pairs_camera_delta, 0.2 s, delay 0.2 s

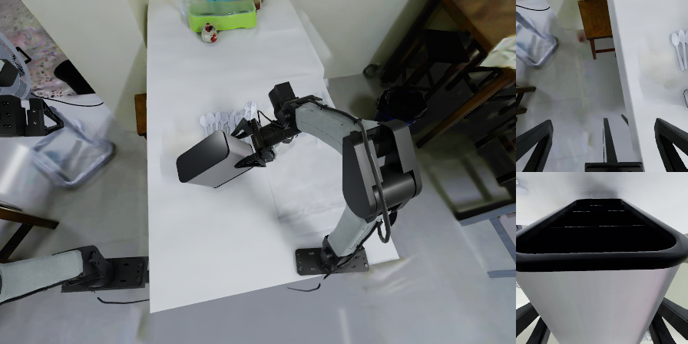R -61 -56 648, -89 39 26, 28 89 -36, 82. L -458 -97 476, -5 -4 100, 100 -4 5, 98. Camera 705, 3 -43 -90

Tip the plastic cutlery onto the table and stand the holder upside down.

R: position x=-1 y=+11 z=-23 rotation rx=-3.8 ry=+1.8 rz=+1.3 grip=-41 | L: position x=+0 y=+0 z=+0
